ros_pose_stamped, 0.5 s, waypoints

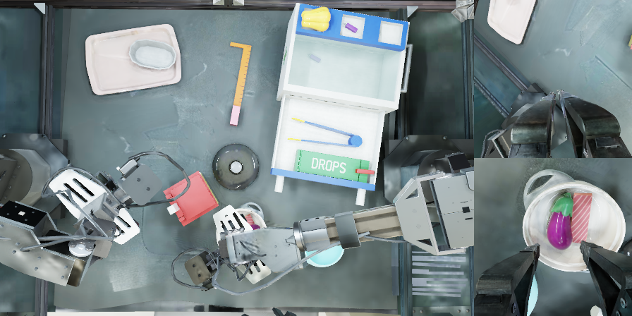R -132 -43 80, -12 -9 -99, 85 51 -15, 43. L 1 218 222, 49 12 -86, -67 -58 -46, 0. Camera 1 -1 861, 6 -3 -100, 0 -100 3
right_pose: {position: {x: -0.1321, y: -0.0431, z: 0.0796}, orientation: {x: -0.492, y: -0.867, z: 0.069, w: 0.033}}
right_gripper: {position: 0.0426}
left_pose: {position: {x: 0.0008, y: 0.2178, z: 0.2218}, orientation: {x: -0.867, y: 0.424, z: -0.200, w: 0.170}}
left_gripper: {position: 0.0000}

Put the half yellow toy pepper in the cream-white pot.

right_pose: {position: {x: -0.0255, y: -0.0726, z: 0.1350}, orientation: {x: -0.548, y: -0.834, z: 0.050, w: 0.025}}
right_gripper: {position: 0.0420}
left_pose: {position: {x: -0.0016, y: 0.2207, z: 0.2224}, orientation: {x: -0.862, y: 0.440, z: -0.196, w: 0.159}}
